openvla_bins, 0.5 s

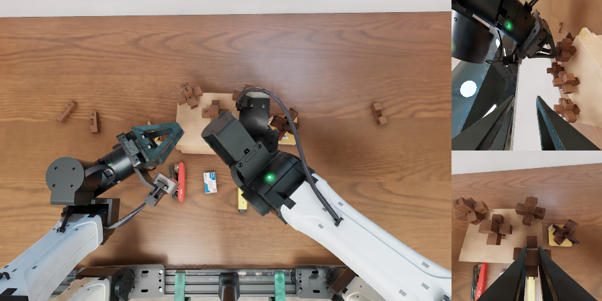R 47 -48 571, 2 -47 88, 100 2 0, 17. L -94 -37 497, 85 -53 8, 0 14 99, 35. Camera 705, -1 -25 -97

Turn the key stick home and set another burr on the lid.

129 129 132 126 130 128 0 128 128 128 128 128 128 101
